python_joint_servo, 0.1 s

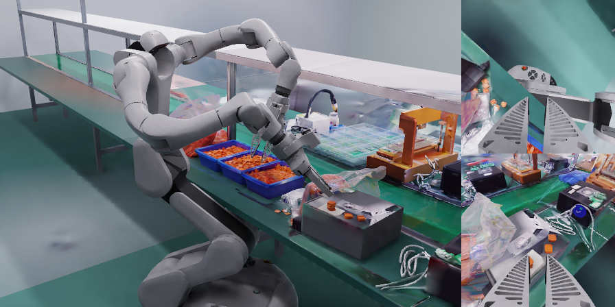R joints -38 -45 -36 -96 83 -65 -28, 710 -183 206, 65 22 -73, 32 -95 0, 31. L joints -25 17 112 -82 -72 58 -57, 431 -44 240, -27 -26 -93, -95 -11 30, 32. Camera 908 -1672 869, -32 88 -34, 94 34 0
right.servo_j([-0.656, -0.787, -0.625, -1.674, 1.447, -1.138, -0.495])
right.gripper.move(0.031)
left.servo_j([-0.445, 0.302, 1.960, -1.437, -1.258, 1.009, -1.002])
left.gripper.move(0.032)

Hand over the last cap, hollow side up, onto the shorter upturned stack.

right.servo_j([-0.752, -0.869, -0.558, -1.845, 1.643, -1.143, -0.673])
right.gripper.move(0.033)
left.gripper.move(0.033)
